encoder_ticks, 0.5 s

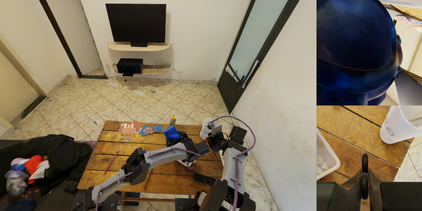R joints -33 71 50 -32 -38 -47, 295 -351 152, 73 26 -63, 42 -90 11, 8. L joints -68 147 137 -74 -53 76, 332 -142 141, 76 25 -60, -49 82 -29, 83. Camera -88 -64 832, 70 2 -71, 3 -100 0
1675,2854,2615,1680,1619,1508,8,1275,3717,3602,1201,1444,2910,83

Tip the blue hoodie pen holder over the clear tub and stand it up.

1675,2854,2615,1680,1619,1508,0,1276,3708,3588,1209,1419,2916,42
